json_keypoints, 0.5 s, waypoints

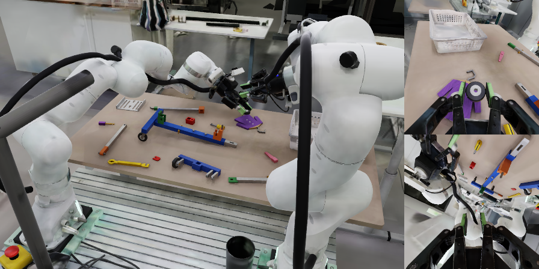R 448 -134 234, 12 89 -44, -86 -13 -50, 27. L 588 -123 75, -43 -80 -42, -90 39 18, 40. Camera -731 -326 829, 80 24 -55, 29 -96 0
{"right": {"points": [433.1, -240.4, 286.8, 468.1, -130.7, 245.4, 427.8, -136.7, 222.2]}, "left": {"points": [639.3, -27.9, 125.8, 560.8, -111.8, 80.1, 614.8, -135.2, 69.4]}}

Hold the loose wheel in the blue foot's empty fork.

{"right": {"points": [433.1, -240.4, 286.8, 468.3, -130.8, 245.5, 427.7, -136.7, 222.1]}, "left": {"points": [560.7, 9.7, 188.6, 497.6, -92.0, 174.9, 512.2, -97.2, 161.6]}}
